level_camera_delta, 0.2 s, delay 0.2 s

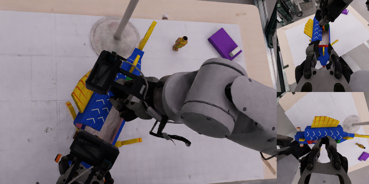R 126 628 174, -44 88 20, 41 0 91, 11. L 93 620 72, 34 52 78, 92 0 -40, 24. Camera 852, 26 92 28, 96 -27 0

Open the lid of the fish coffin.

R455492520494499483497 L500500500500500500501
